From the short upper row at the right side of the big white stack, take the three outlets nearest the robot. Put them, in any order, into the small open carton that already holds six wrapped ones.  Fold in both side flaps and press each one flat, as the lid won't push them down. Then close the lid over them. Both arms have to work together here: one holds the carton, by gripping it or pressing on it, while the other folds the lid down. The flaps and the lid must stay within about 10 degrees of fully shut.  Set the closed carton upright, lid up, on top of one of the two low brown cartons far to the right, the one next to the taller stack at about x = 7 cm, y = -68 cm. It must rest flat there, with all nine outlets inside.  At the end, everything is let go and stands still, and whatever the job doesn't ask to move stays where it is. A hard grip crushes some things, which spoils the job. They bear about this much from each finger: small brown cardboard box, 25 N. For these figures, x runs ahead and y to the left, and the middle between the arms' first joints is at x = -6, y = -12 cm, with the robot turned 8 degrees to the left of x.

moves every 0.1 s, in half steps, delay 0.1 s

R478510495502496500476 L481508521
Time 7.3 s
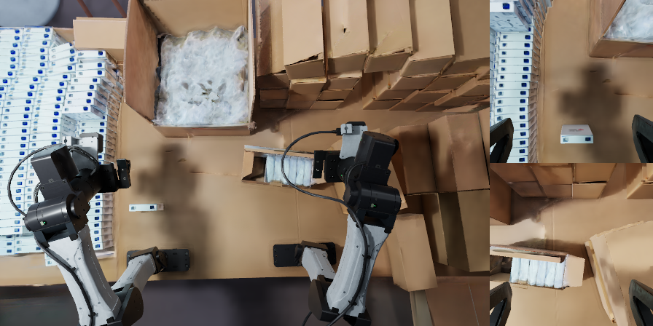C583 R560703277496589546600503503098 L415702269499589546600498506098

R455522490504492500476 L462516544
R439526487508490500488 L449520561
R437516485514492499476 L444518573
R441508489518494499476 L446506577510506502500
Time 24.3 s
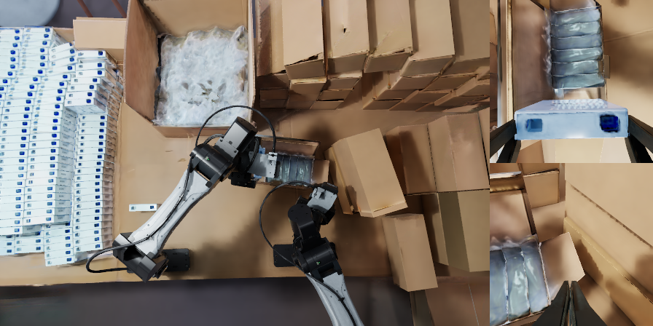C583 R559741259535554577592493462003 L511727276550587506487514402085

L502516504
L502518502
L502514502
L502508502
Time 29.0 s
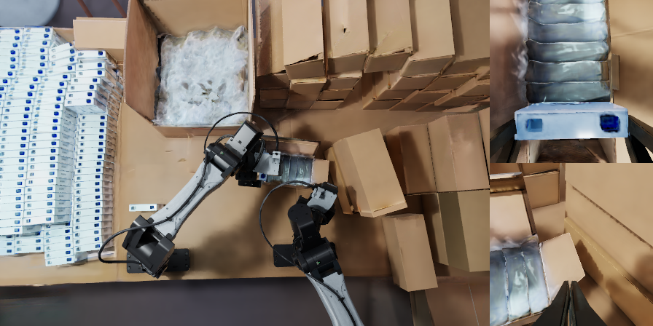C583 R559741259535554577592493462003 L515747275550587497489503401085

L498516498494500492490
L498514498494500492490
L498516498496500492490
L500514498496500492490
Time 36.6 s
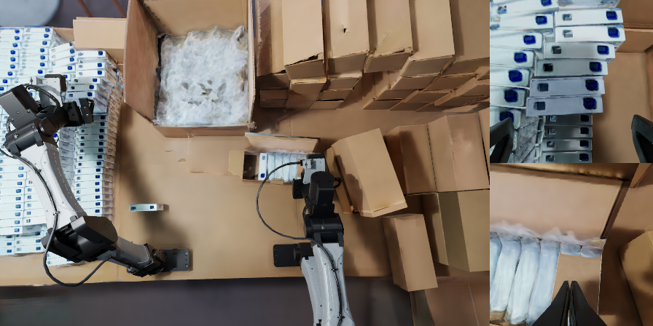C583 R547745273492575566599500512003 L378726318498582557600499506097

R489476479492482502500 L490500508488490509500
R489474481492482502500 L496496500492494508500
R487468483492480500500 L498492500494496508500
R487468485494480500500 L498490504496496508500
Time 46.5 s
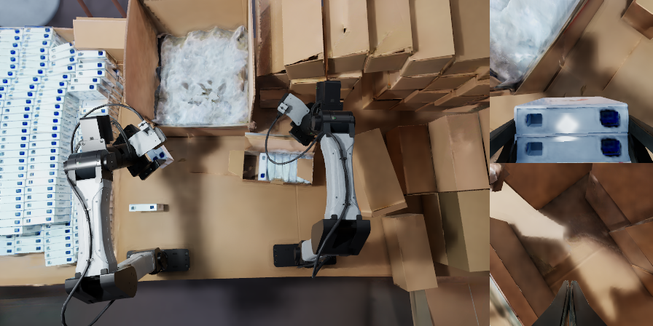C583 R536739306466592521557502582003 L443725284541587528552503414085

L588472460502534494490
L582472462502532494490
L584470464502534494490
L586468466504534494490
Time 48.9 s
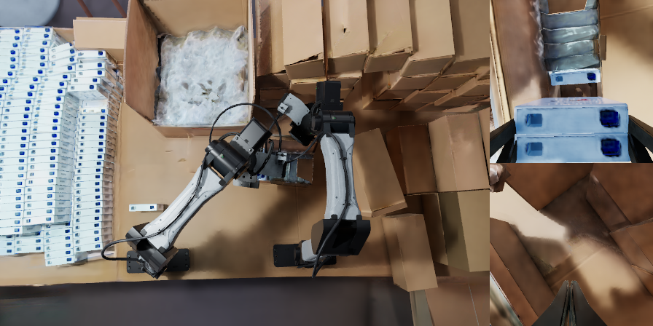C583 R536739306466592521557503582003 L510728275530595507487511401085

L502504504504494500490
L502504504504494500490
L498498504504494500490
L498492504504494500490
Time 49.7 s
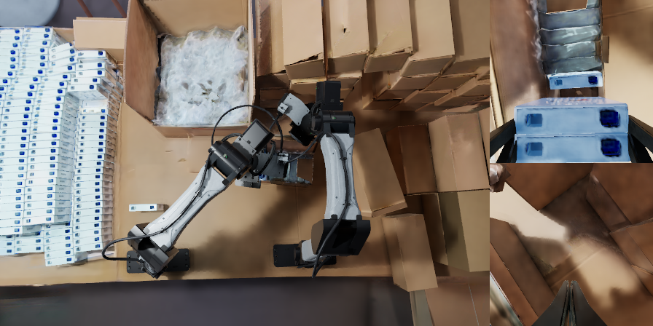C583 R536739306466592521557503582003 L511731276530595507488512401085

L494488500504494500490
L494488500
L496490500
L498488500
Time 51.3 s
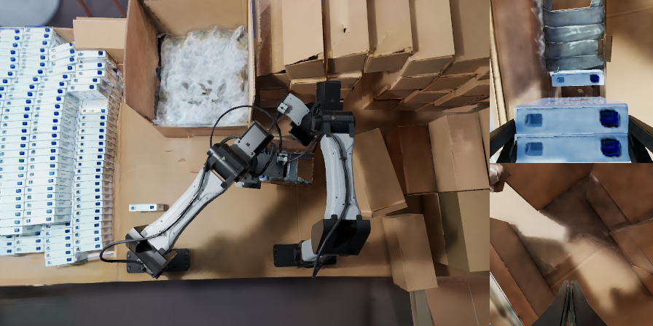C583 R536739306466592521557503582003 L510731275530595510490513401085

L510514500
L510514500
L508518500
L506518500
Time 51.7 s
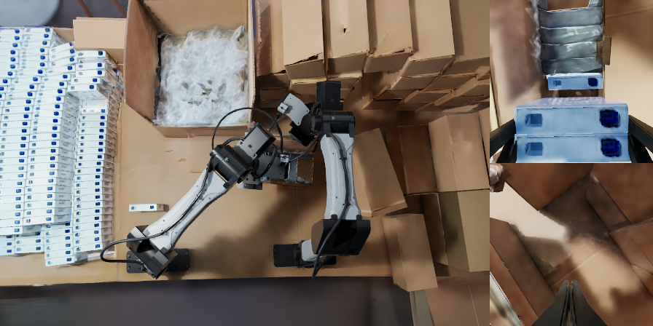C583 R536739306466592521557503582003 L511733275530595509491513401085

L506516502500498498490
L504514502
L504510504
L504510502
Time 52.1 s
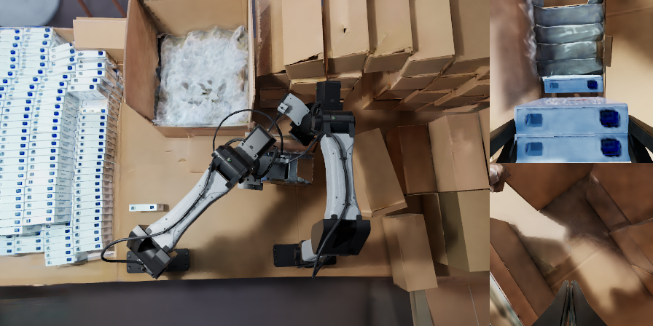C583 R536739306466592521557503582003 L511736275529595509491512401085

L504502502
L504496502
L504492496
L501494488
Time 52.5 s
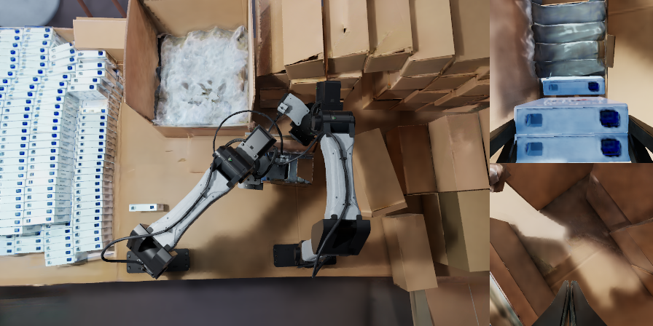C583 R536739306466592521557503582003 L512738275530595509491512401085

L501496486
L502494490
L502496492
L504500492
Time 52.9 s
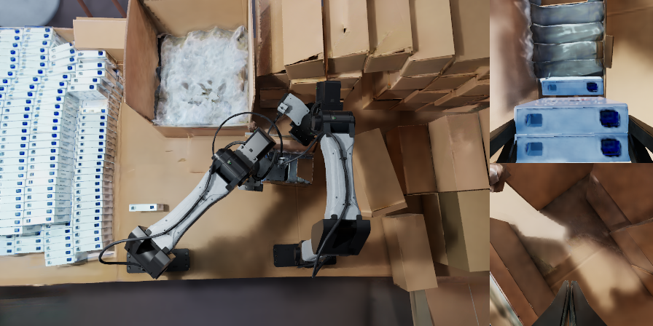C583 R536739306466592521557503582003 L511738274530595510492513401085

L504506492
L504508494
L504512494
L504514494
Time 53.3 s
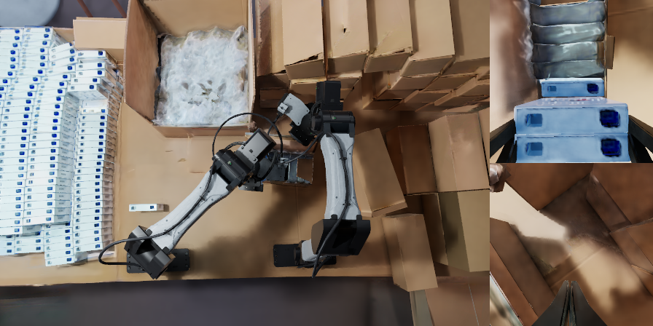C583 R536739306466592521557503582003 L512739274530595511492514401085

L504514492
L502514494494500496490
L500514496492500494490
L498512496492500494490
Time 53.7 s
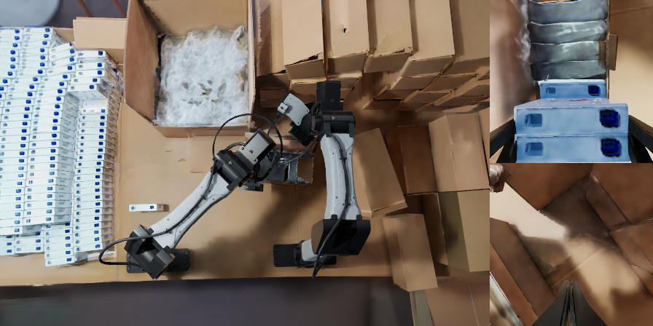C583 R536739306466592521557503582003 L512741275530595511492514401085

L496512496488500491490
L496514496485502489490
L496512496485502489490
L494514496485502489490
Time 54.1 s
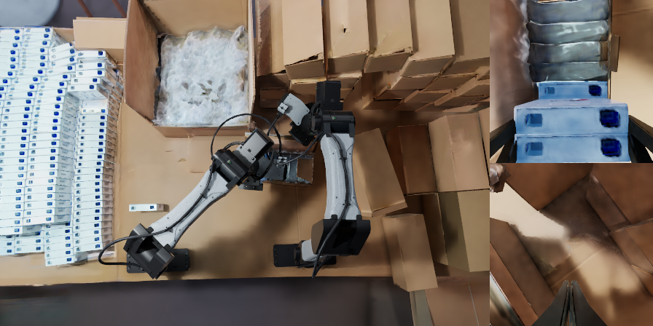C583 R536739306466592521557503582003 L512743275534594509494512401085

L494516496485504489490
L494516496485504489490
L492516496485504489490
L492516498485504489490
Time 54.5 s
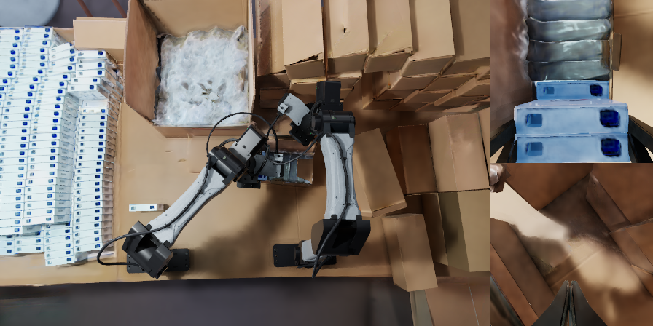C583 R536739306466592521557503582003 L510745276538593505495508400085

L494514498485504489490
L496516498487506489490
L498518498487506487490
L498518498489506489490
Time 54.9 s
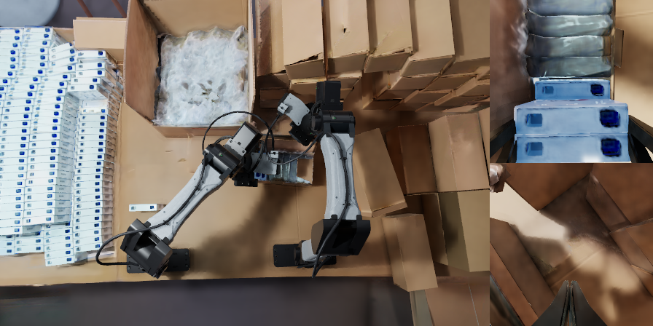C583 R536739306466592521557503582003 L509747276541591502495505400085

L498520496491504488490
L498520496494504490490
L500516496494504490490
L498512496494504490490
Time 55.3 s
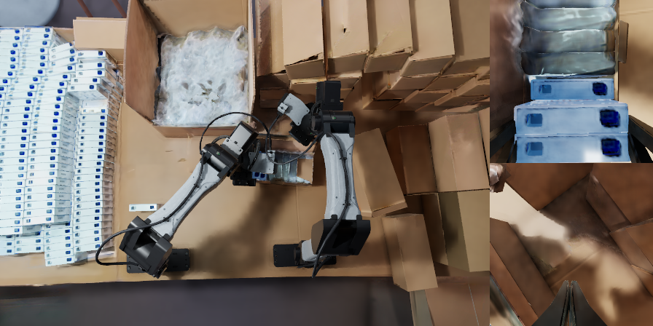C583 R536739306466592521557503582003 L509750277543590501495504400085

L498512494493506488490
L498510494495506488490
L498508494495504488490
L498506494495504488490
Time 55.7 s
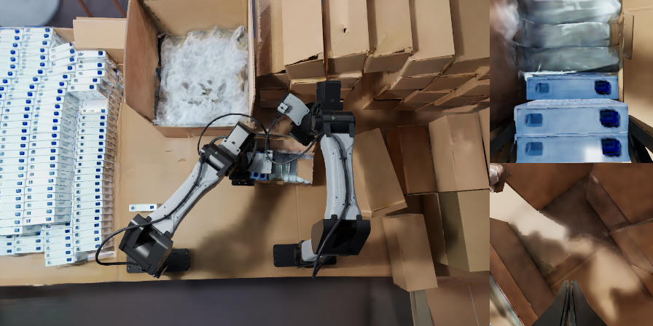C583 R536739306466592521557503582003 L508753277544590501495504400085

L498504494495504488490
L498502494496506490490
L500498494496506492490
L500498492496506494514
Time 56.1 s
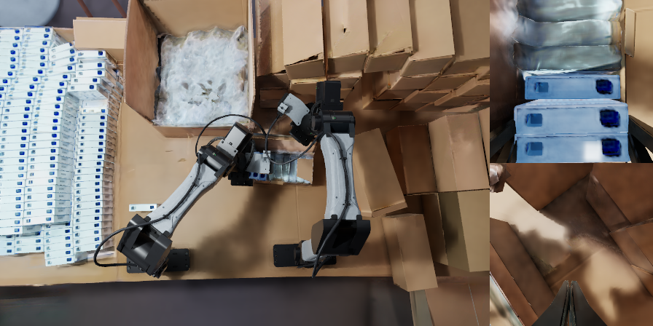C583 R536738306466592521557503582003 L508753277547588501495504400085

L498498492496504494505
L498498492494504494500
hold
hold
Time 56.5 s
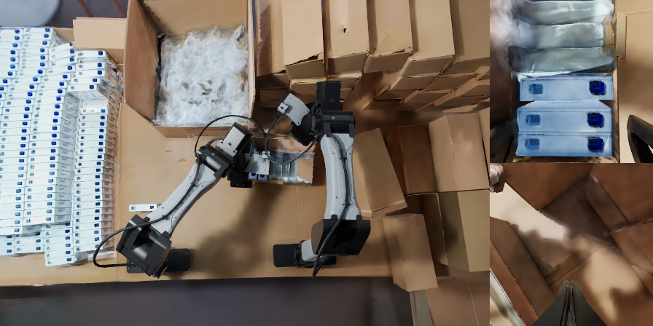C583 R536738306466592521557503582003 L508753276549587499494503400090

hold
L500504496
L500504498
L498504498
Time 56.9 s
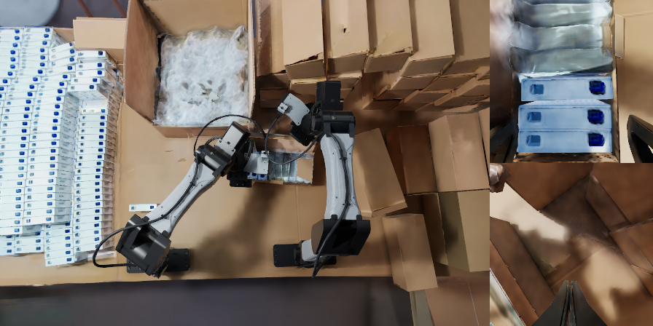C583 R536738306466592521557503582003 L508753276550587499493502400090

L498504498
L498504498
L498504498
L498504498
L498504498
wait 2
L498488494
L497474488
L476458497500488492472
L458440508501478482472
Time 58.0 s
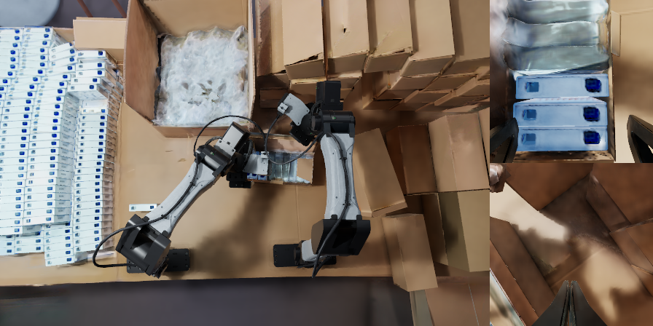C583 R536738306466592521557503582003 L507753275549587497493500400077

L439430517503468472460
L433434521502464468472
L433454519501474474460
L435468517503484480473
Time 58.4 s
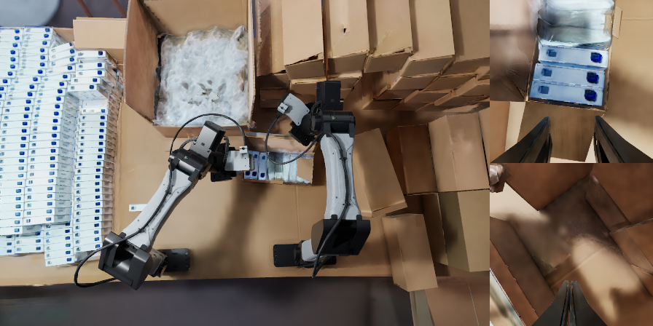C583 R536738306466592521557503582003 L493744277557582506511500401024

L437480513503492486486
L452514502504500490500
L468544496504504492500
L490570493504506494500
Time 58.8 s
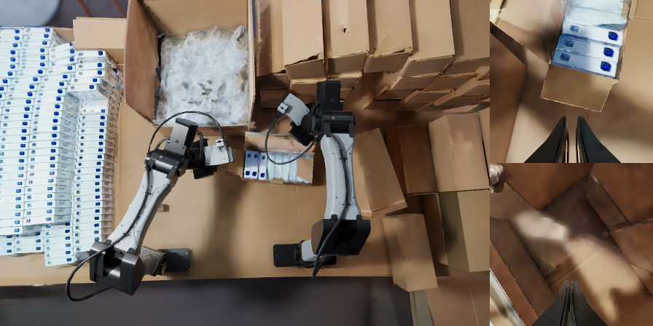C583 R536738306466592521557503582003 L483746279560579508517497401010

L504576502508506494500
L513546513512506493500
L513526519512504493500
L533504518510504496500
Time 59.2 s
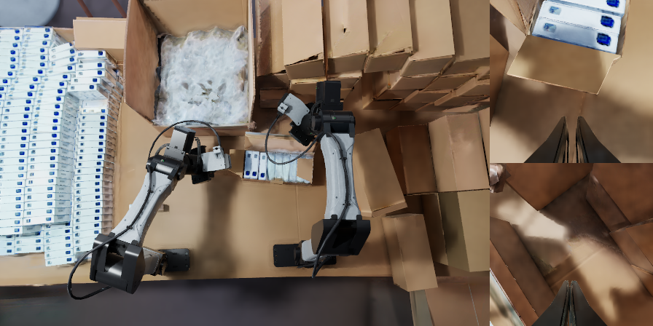C583 R536738306466592521557503582003 L482754278561579508516498401010

L553498511508502496500
L560486507
L564472507
L567464515
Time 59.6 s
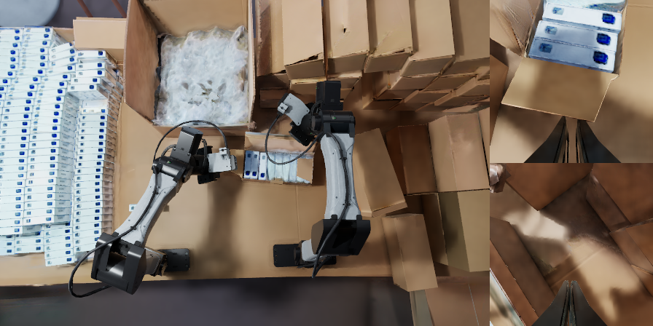C583 R536738306466592521557503582003 L490752276563577507512499401010

L575460518504494500500
L581478514502494502500
L583494510498494504500
L567520513498492504500
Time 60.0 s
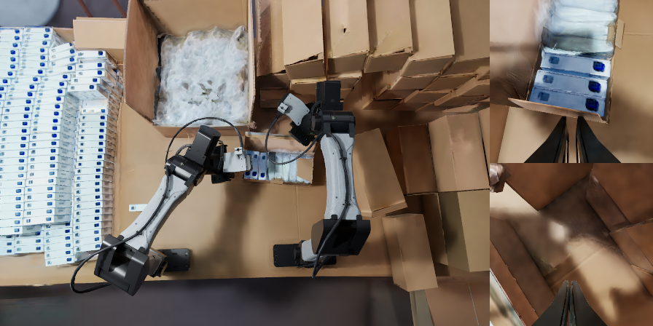C583 R536738306466592521557503582003 L501747276564577507511500401010

L553534517502490504500
L533542522504490502500
L523548523506492500500
L515542519506494500500
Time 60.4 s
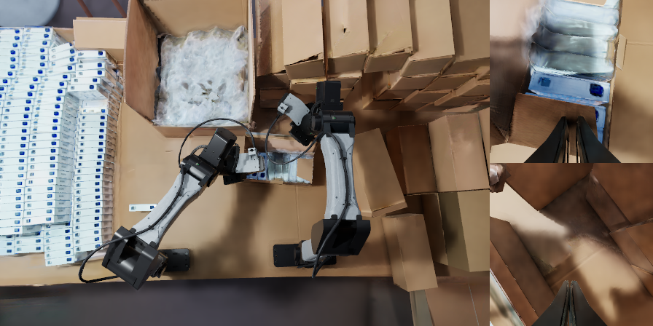C583 R536738306466592521557503582003 L506752276563577507512498401010

L511532513504494502500
R497500484500484498500 L505494514504496502500
R495500470498468498500 L499466514
R494500458498458498500 L473462513500504496521
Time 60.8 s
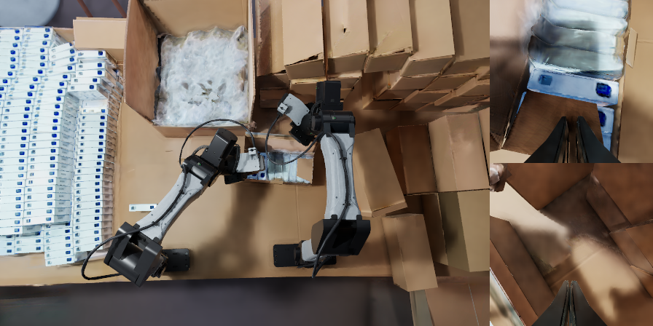C583 R536739305466592519551501586003 L506753276563578506513497401014

R492500454496456498500 L455462514496508492521
R490500454496460500500 L442470511494512490512
R492498462496470500500 L460472502496514490500
R492494460496470500500 L480482497495516486527
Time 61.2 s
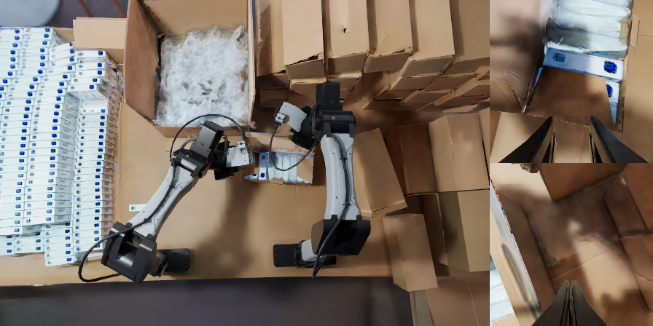C583 R535739302464592514537500593003 L497751279564577503513493401030

R494492454494468500500 L488492495491516484527
R494492450492466498500 L486500501489514485515
R494492454492472498500 L492504504489512489500
R496492456492474500500 L500510504489510489540
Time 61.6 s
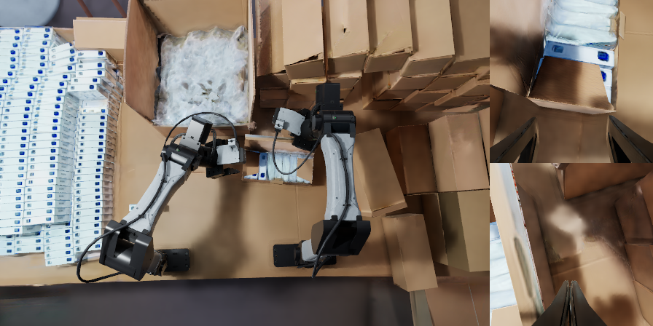C583 R534738298464593509523500597003 L494750279569573496507488401067

R498492460494476500500 L506512502489508489540
R496492458494476500500 L506514504487506489522
R494492458494476500500 L506516508487504489500
R496490458494476500500 L506516508487504489500
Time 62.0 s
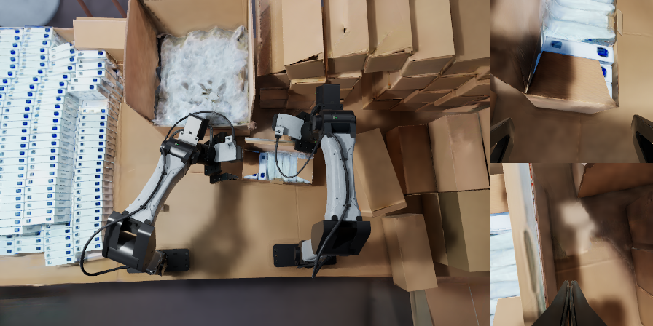C583 R534738295464593505513500599003 L494753280571570491504483402098

R496488464494482500500 L506512506492502490500
R497488470494488500500 L506506504494502492500
R497490474494492502500 L506500504496502494500
R499492476494494502500 L506502504498502496500
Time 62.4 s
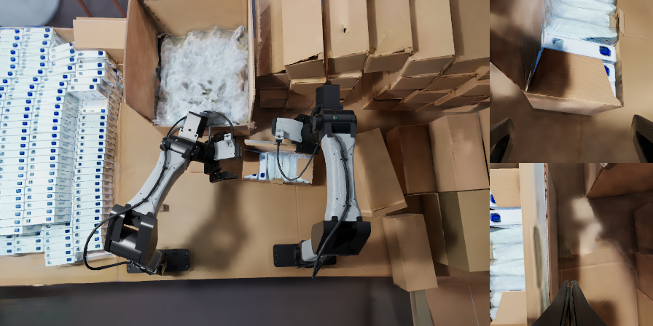C583 R534737294464593503508500600003 L494754280573568489504480402098

R499494476494496502500 L504502504
R497494478494496502500 L504504504
R495494480 L504502504
R497494486
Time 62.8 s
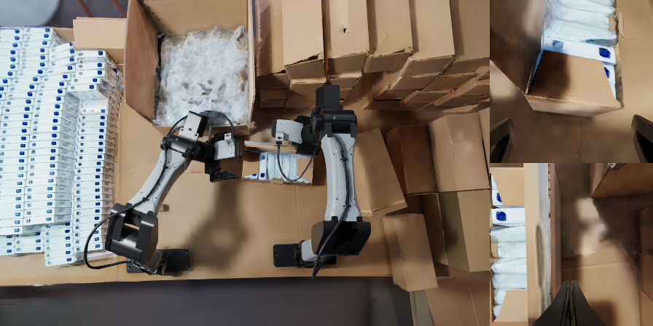C583 R533737292463593500506502600003 L494754280573567488503480402098

R498494490
R500494494
R498494498
R500496500
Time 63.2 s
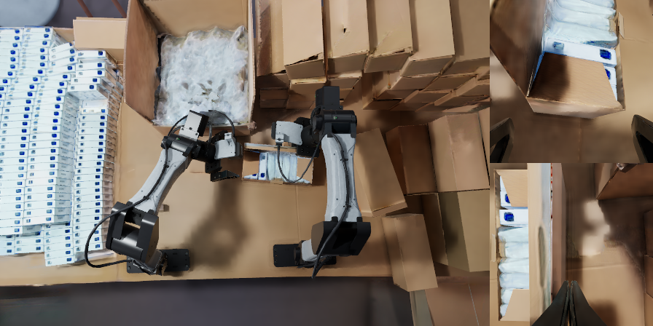C583 R533736291463593499505503600003 L495754280574567488502480402098

hold
hold
hold
L514502501500504500500
L528502503502508498500
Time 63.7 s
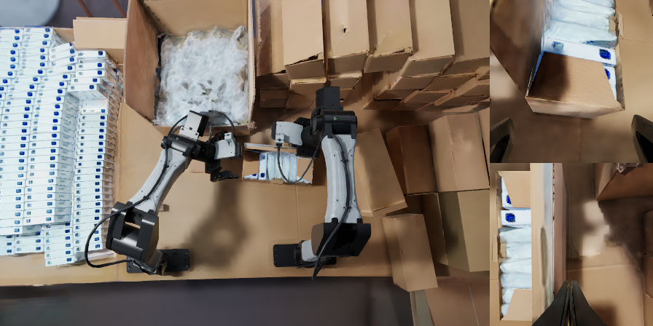C583 R533736291463593499505503600003 L495754281574567488503479402098

L540502498502512498500
L546500492502514498500
L539498486502512498500
L527498479500510500500
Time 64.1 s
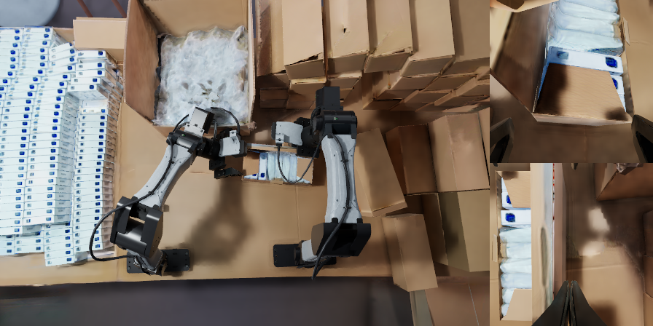C583 R533736291463593499505503600003 L499754282574566485498480402098

L513500473500506500500
L511500473
L509500476
L507500478
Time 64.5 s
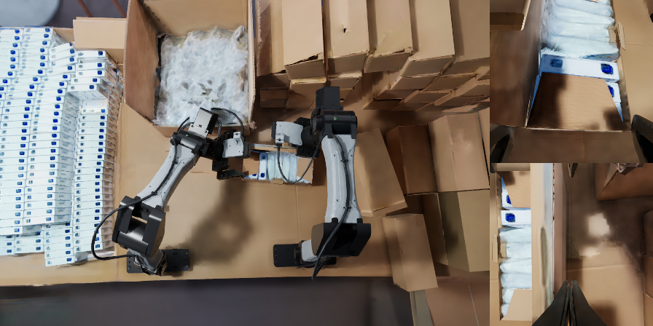C583 R533736291463593499505503600003 L500755280573566484497480402098

L507502482512504499500
L507508482524504499500
L507508484536506498500
L508502494548504498500
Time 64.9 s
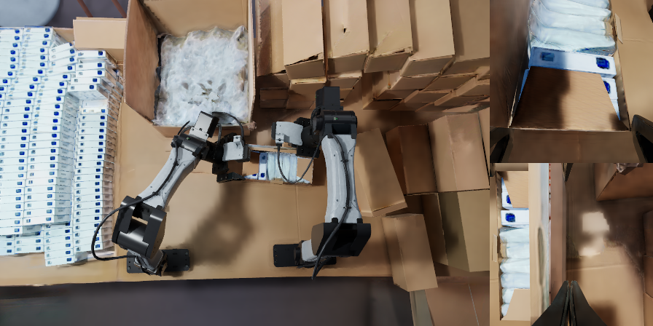C583 R533736291463593499505503600003 L500757278574566487496486401098

L508498496538504500500
L510492498528502501500
L510490502518502501495
L508488502516502501495
